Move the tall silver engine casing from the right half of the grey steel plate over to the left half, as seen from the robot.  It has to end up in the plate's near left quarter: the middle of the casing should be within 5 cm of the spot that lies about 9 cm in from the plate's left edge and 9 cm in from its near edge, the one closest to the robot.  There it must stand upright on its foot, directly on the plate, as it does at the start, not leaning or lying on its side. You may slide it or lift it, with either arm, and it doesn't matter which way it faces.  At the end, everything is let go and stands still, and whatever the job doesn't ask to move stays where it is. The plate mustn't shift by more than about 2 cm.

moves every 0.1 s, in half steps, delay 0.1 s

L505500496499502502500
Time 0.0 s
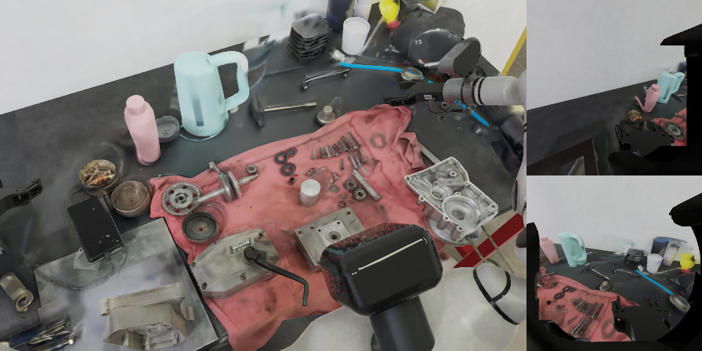C556 R587698443441558556569501572062e626663347 L395668358495559581600501506062e435649266

L510498493496506502500
L526498484491514506500
L536494477487520511500
L548490471485526514500
L553490464482528514500
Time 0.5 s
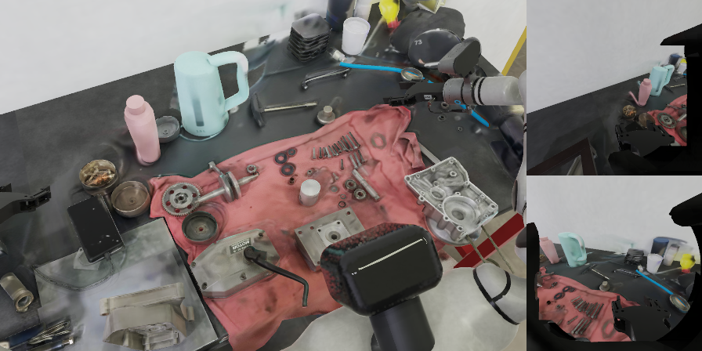C556 R587698443441558556569501572062e626663347 L401668354501564577600506494062e434646266

L556490464482530514500
L556490464482530514500
L556490464481530516500
L556490464481530516500
L556492464481530516500
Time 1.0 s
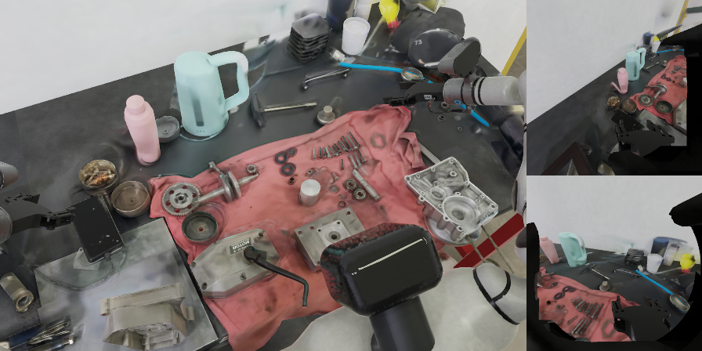C556 R587698443441558556569501572062e626663347 L416667344511577563593515466062e432640265

L554492463481530516500
L554492463482530514500
L556494464482530514500e494460488
L557496462481532516500e493456485
L553492462484530515500
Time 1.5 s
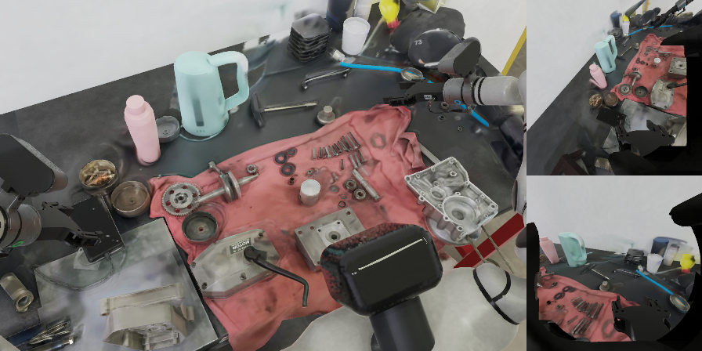C556 R587698443441558556569501572062e626663347 L431666335515588545577518439062e431632266

L554494463482530514500
L554498463481530516500
L555498466481530516500e502456501
L556500464482530514500e501450498
L552498466484530515500
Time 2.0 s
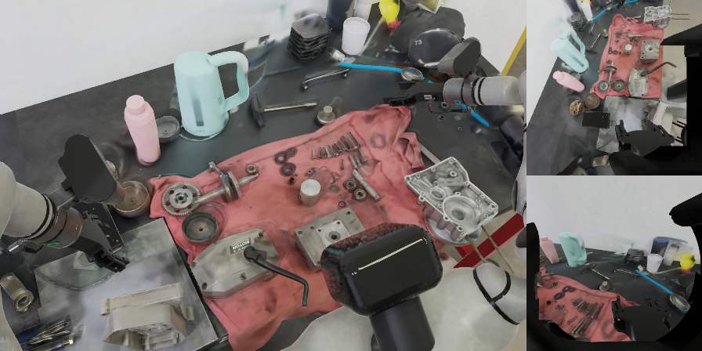C556 R587698443441558556569501572062e626663347 L445666325513596524555514418062e431624268

L553502464484530515500
L533500479491518509500e503468502
L529504484491516506500e505464496
L529504481490518510500
L533502482490520510500
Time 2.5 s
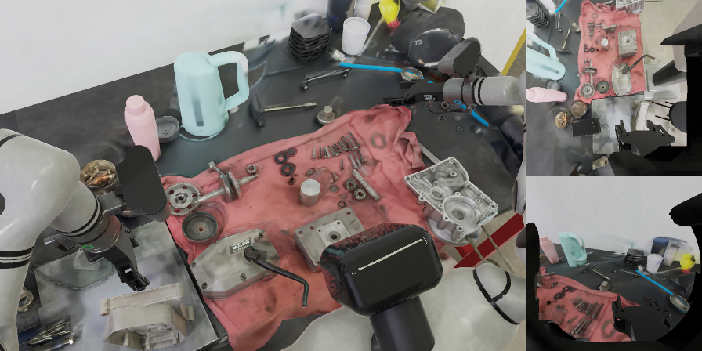C556 R587698443441558556569501572062e626663347 L456667317507599511536507407062e432616270

L519502487494512505500
L517504490495508504500e506466492
L515506489494508505500e507460488
L515498493498508506500
L512500494498508503500
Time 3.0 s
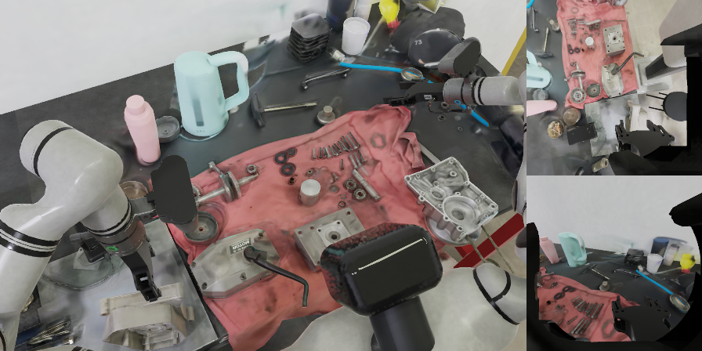C556 R587698443441558556569501572062e626663347 L461669314503600504526503404062e434610272

L512502494496508502500
L509502494496506502500e506470492
L509504494498506503500e508466489
L507498498499504504500
L508500496
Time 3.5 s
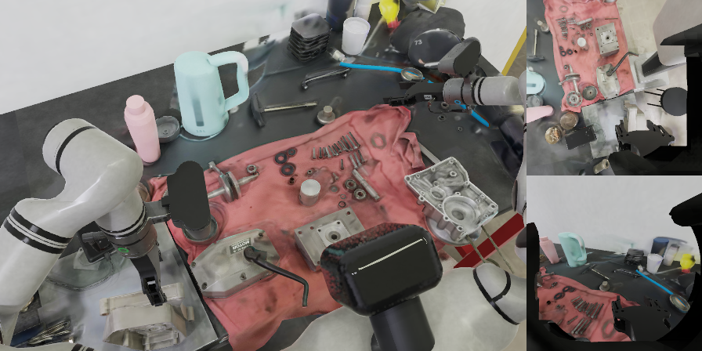C556 R587698443441558556569501572062e626663347 L464670312500600501521500402062e435605272

L504500498
Le502490494
Le502490494
hold
hold
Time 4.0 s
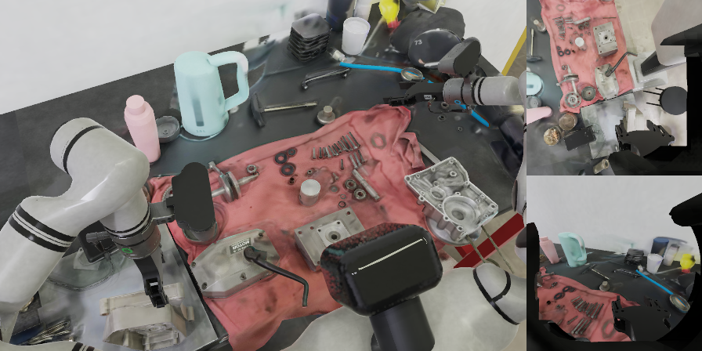C556 R587698443441558556569501572062e626663347 L464670312500600500520500402062e436604272

hold
L507506500
L514514501
L522532504
L524546505
L520552503
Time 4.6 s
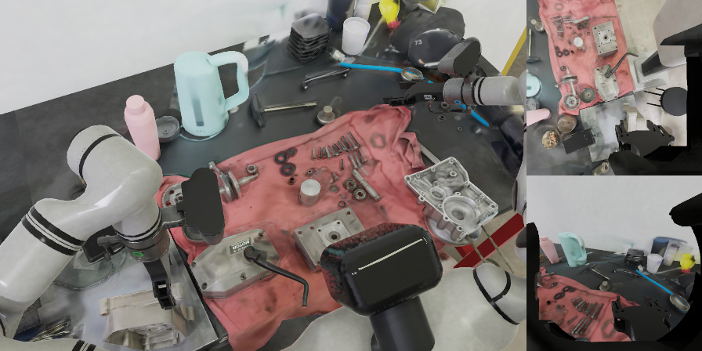C556 R587698443441558556569501572062e626663347 L467674312499600500520500402062e436605273

L512550501
L506534502
L503528500
L500528500
L498526499
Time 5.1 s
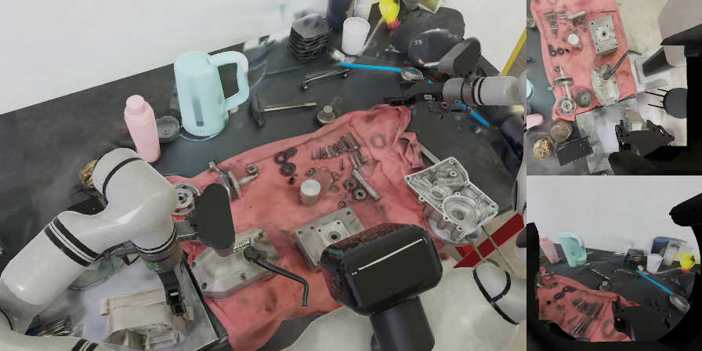C556 R587698443441558556569501572062e626663347 L469684312499600500520500402062e435610275

L500518500
L500516500
L498516499
L498516499
L498512499
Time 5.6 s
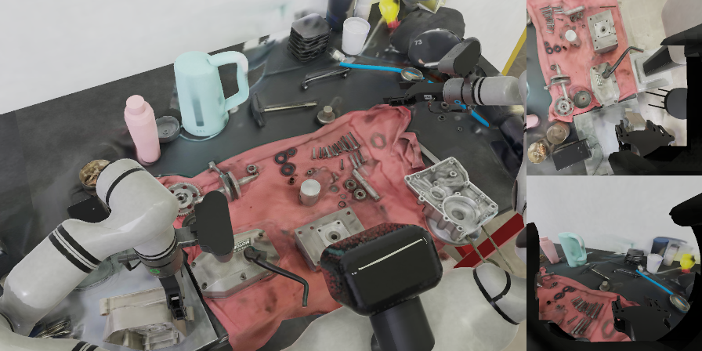C556 R587698443441558556569501572062e626663347 L469688312500600500520500402062e434613275

L498510499
L497512500
L498508499
hold
hold
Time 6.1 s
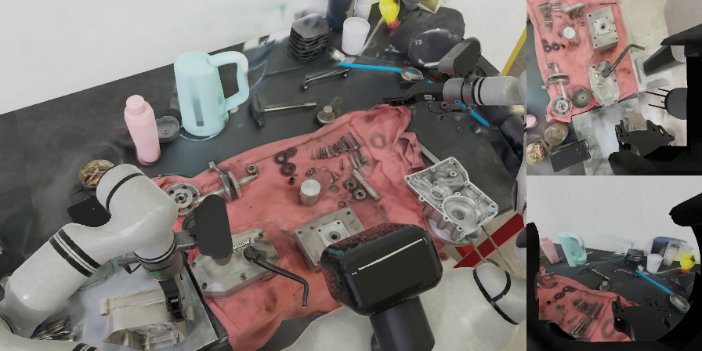C556 R587698443441558556569501572062e626663347 L468690312500600500520500402062e433614274

hold
hold
L500500500500500500460
L500500500500500500460
L500500500500500500460
L500500500500500500470
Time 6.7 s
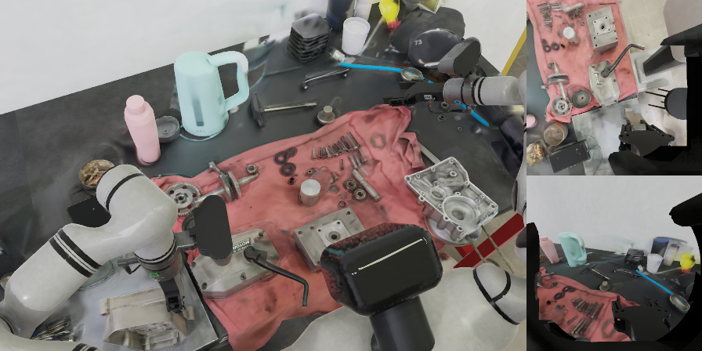C556 R587698443441558556569501572062e626663347 L468690312500600500520500402030e433614274

L499500502500500500470
L499500502500500500470
hold
L500494500499500504490
L499486502499500509490
L488480499500502507490
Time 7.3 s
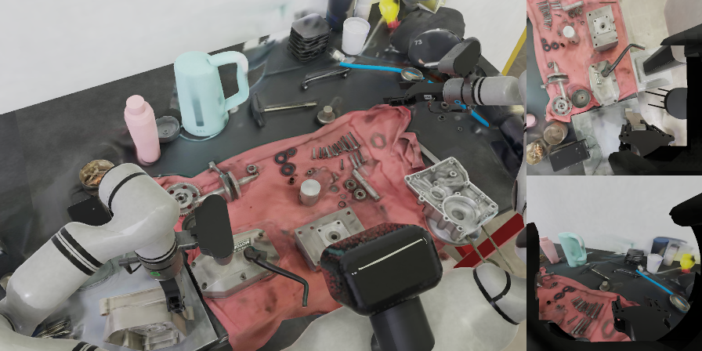C556 R587698443441558556569501572062e626663347 L468690312498600499521500402030e434614274

L478478496
L451484489
L433490483
L423496481
L423496481
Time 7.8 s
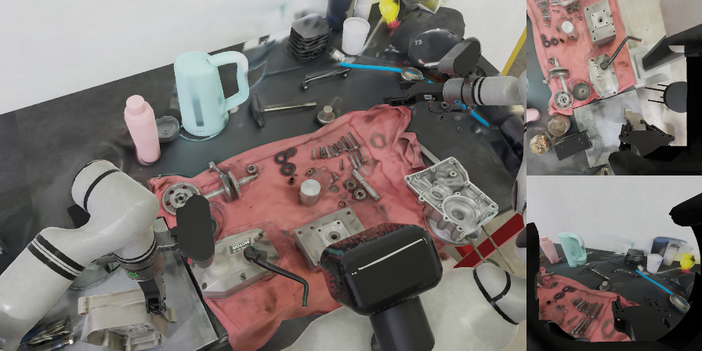C556 R587698443441558556569501572062e626663347 L459686310497600499518500402030e433612268

L440498484
L449498488
L457500491
L457498491
L468498494
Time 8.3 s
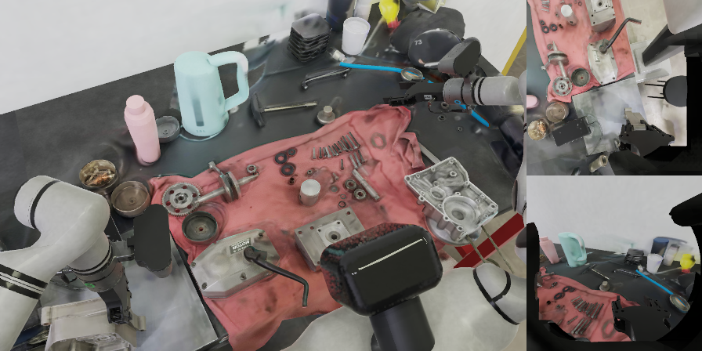C556 R587698443441558556569501572062e626663347 L446687306497600499519500402030e432611259

L472502497
L478504499
L481504499
L486502499
L490504500
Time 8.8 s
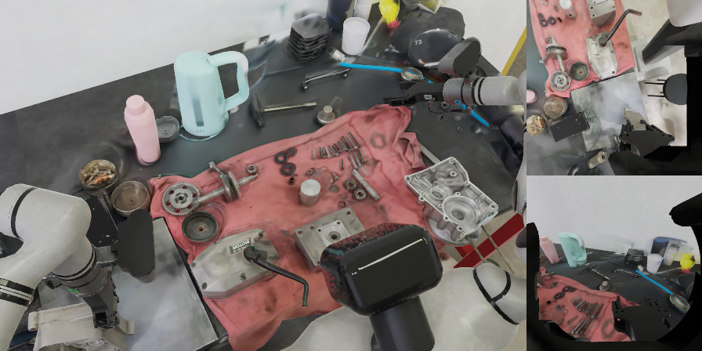C556 R587698443441558556569501572062e626663347 L441688305497600499519499402030e432612256

L494508501
L496510502e497514500
L497510500e496514502
L497504500
hold
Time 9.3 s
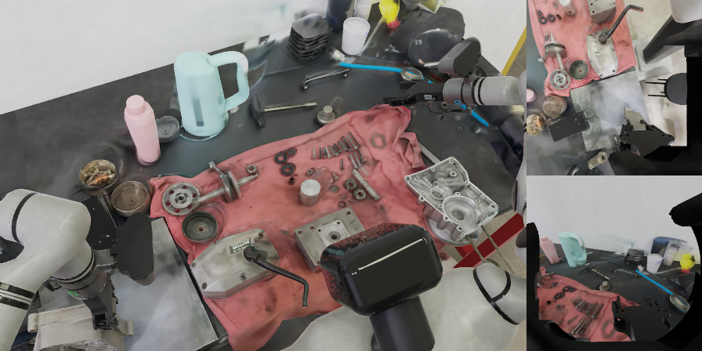C556 R587698443441558556569501572062e626663347 L440690305496600499519500402030e431614255

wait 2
L500502500500498500532
L502500501500500500532
L504500501500500500528
L507500500498500499508
L507488500
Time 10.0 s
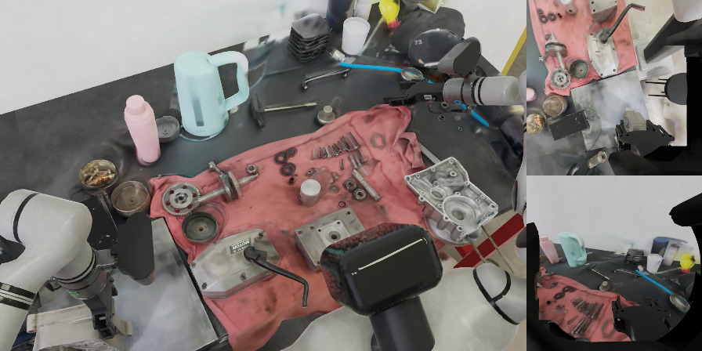C556 R587698443441558556569501572062e626663347 L440690305496600499520500402061e431614256

L507476500
L506450502
L504432501
L502416501
L501412498
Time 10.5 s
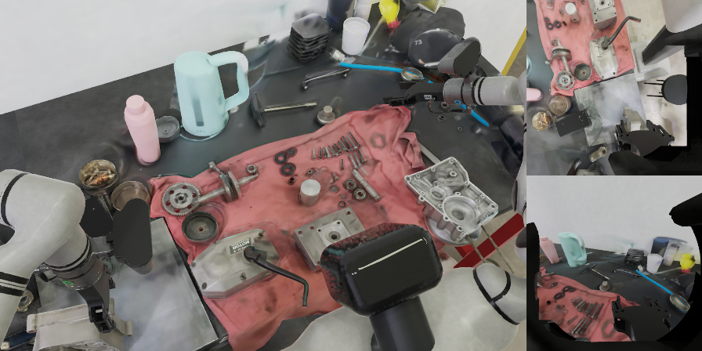C556 R587698443441558556569501572062e626663347 L442680305496600498520499402061e432609257

L502422501
L502436501
L503464500e510472497
L503488500e506482492
L502496501
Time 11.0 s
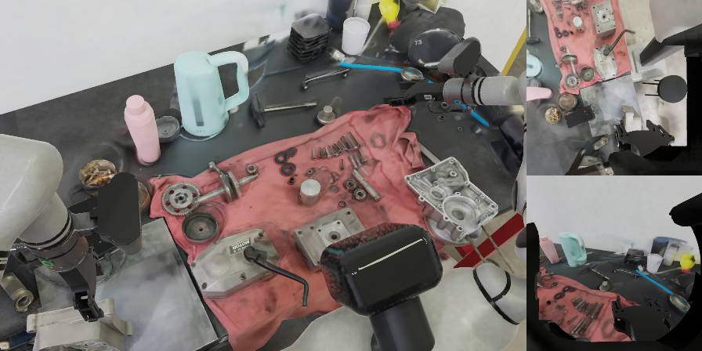C556 R587698443441558556569501572062e626663347 L441666305496600498520499402061e435602259

hold
hold
hold
hold
hold
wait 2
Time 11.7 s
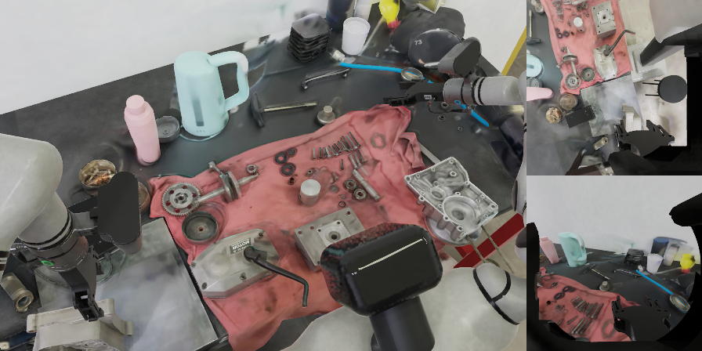C556 R587698443441558556569501572062e626663347 L442665305496600499520499402061e435601259

hold
hold
hold
hold
hold
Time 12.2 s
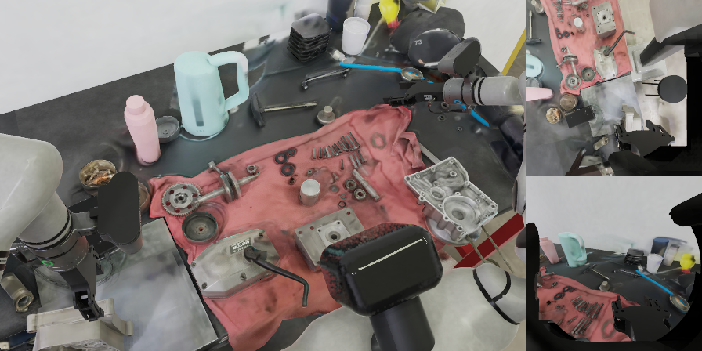C556 R587698443441558556569501572062e626663347 L442665305496600499520499402061e435601259

hold
hold
hold
hold
hold
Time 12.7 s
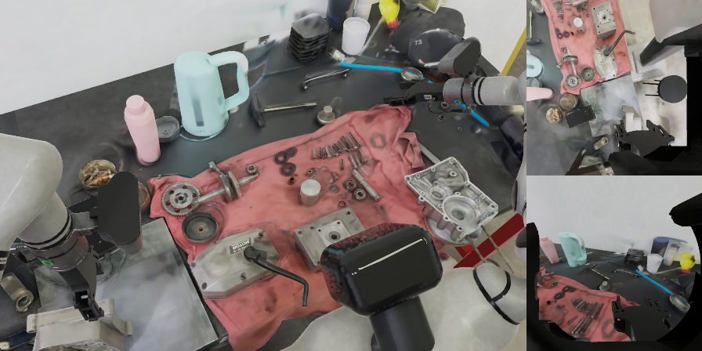C556 R587698443441558556569501572062e626663347 L442665305496600499520499402061e435601259

done
